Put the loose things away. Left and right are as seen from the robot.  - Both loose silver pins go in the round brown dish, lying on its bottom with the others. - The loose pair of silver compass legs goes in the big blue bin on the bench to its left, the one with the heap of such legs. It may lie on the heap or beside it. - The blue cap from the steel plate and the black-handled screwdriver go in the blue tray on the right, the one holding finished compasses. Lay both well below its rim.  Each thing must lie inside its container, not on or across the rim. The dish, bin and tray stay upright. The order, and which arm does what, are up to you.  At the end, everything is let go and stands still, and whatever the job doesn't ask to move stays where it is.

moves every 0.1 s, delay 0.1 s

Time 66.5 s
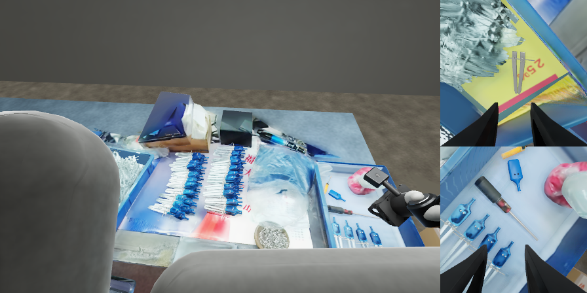C547 R609655327494590542583481553038e621543255 L386660324484597521546526415031e412545263

L498486500
L498494500
L499498500
L499498500
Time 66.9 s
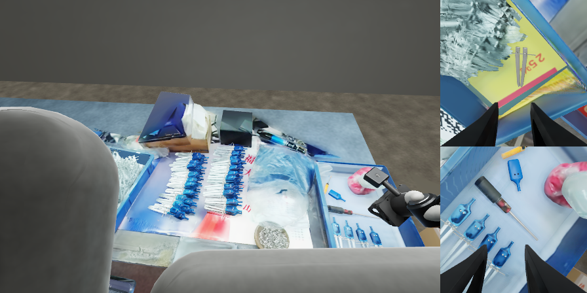C547 R609655327494590542583481553038e621543255 L386656324484596521546527415031e411540261

L499498500
hold
hold
hold
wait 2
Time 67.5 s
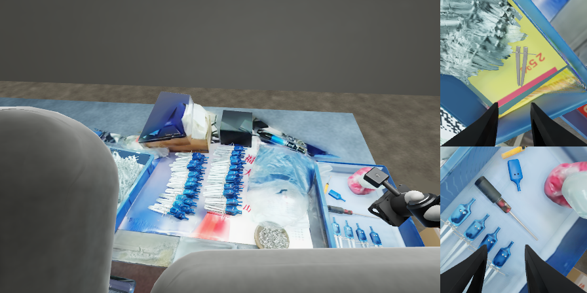C547 R609655327494590542583481553038e621543255 L385655324484596521546527415031e411540261

hold
hold
hold
hold
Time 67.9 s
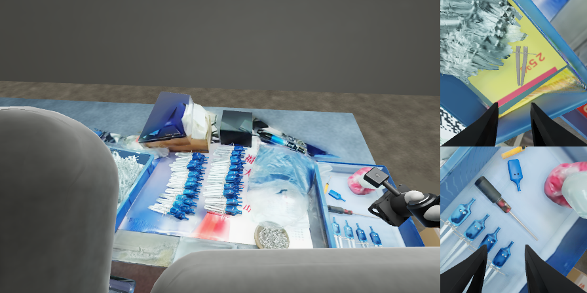C547 R609655327494590542583481553038e621543255 L385655324484596521546527415031e411540261

hold
hold
hold
hold
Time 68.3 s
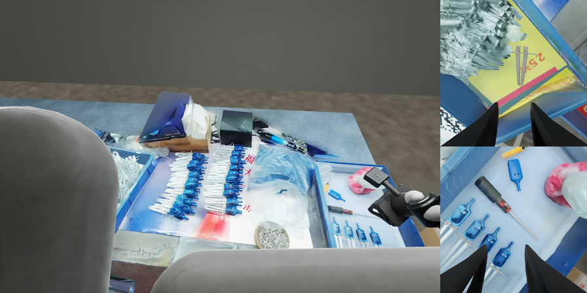C547 R609655327494590542583481553038e621543255 L385655324484596521546527415031e411540261

hold
hold
hold
hold
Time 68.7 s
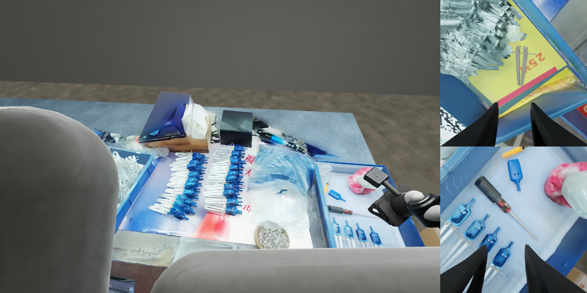C547 R609655327494590542583481553038e621543255 L385655324484596521546527415031e411540261

done
